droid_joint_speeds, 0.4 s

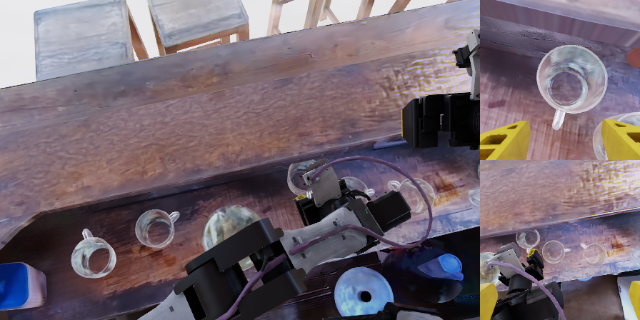R joints -13 78 99 -83 -7 -12, 279 -287 446, 47 1 -88, 0 -100 -1, 94. L joints -67 140 100 -41 -41 -86, 283 -162 117, 65 14 -74, 33 -94 11, 52. Camera 50 17 940, 36 -3 -93, -8 -100 0

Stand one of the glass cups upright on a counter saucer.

[0.00, 0.00, 0.00, 0.00, 0.00, 0.00, 0.00, 0.01, 0.21, 0.21, -0.13, -0.07, -0.25, 0.46]
